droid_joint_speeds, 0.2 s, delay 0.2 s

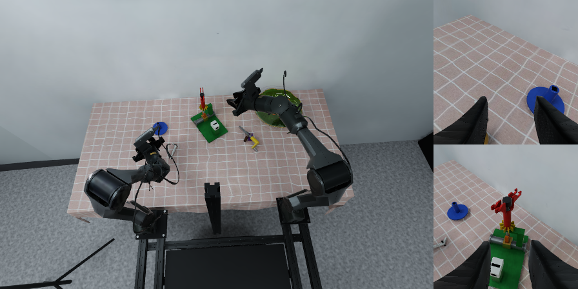R joints 15 80 -67 51 34 -62, 372 -87 304, 60 62 -50, 72 -70 0, 32. L joints -34 85 -20 -77 -56 18, 310 295 143, 81 42 -41, 52 -84 16, 37. Camera -187 8 1011, 46 -2 -89, -8 -100 -2

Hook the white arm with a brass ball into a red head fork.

[0.00, 0.00, 0.00, 0.00, 0.00, 0.00, 0.68, -0.06, 0.35, -0.18, -0.40, -0.11, 0.07, 0.62]
